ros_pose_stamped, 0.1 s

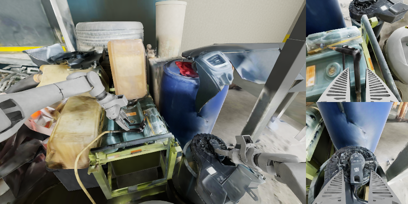R 499 -396 586, 70 6 -71, 8 -100 0, 74. L 599 175 688, 8 -42 -90, -100 -2 -8, 45. Base. Camera 43 24 1221, 84 0 -55, 0 -100 1
right_pose: {position: {x: 0.4992, y: -0.3957, z: 0.5863}, orientation: {x: -0.924, y: -0.038, z: -0.381, w: 0.016}}
right_gripper: {position: 0.0744}
left_pose: {position: {x: 0.5993, y: 0.1752, z: 0.6878}, orientation: {x: 0.689, y: -0.691, z: 0.180, w: 0.123}}
left_gripper: {position: 0.0453}
base: {forward: 0.0000, left: 0.0000, turn_left: 0.000}

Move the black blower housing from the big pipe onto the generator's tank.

right_pose: {position: {x: 0.5077, y: -0.3951, z: 0.5742}, orientation: {x: -0.924, y: -0.037, z: -0.381, w: 0.016}}
left_pose: {position: {x: 0.6050, y: 0.1717, z: 0.6807}, orientation: {x: 0.689, y: -0.691, z: 0.184, w: 0.120}}
left_gripper: {position: 0.0456}
